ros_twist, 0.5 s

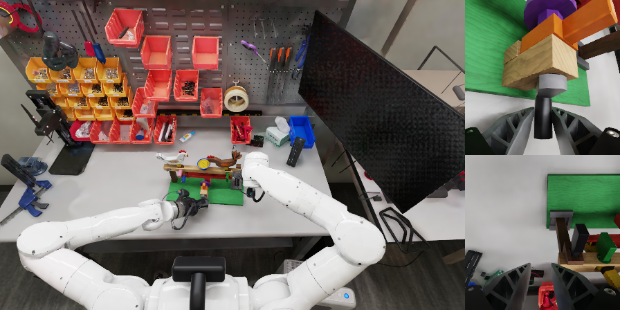R 474 -156 213, 49 -3 -87, 5 100 0, 20. L 424 27 40, 47 -64 -61, -4 -70 71, 16. Camera -81 -61 1046, 62 -2 -78, 0 -100 3

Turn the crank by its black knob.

right_twist: {linear: {x: 0.000, y: 0.000, z: 0.000}, angular: {x: 0.00, y: 0.00, z: 0.00}}
right_gripper: {position: 0.020}
left_twist: {linear: {x: 0.001, y: 0.026, z: -0.007}, angular: {x: 0.00, y: 0.00, z: 0.00}}
left_gripper: {position: 0.000}
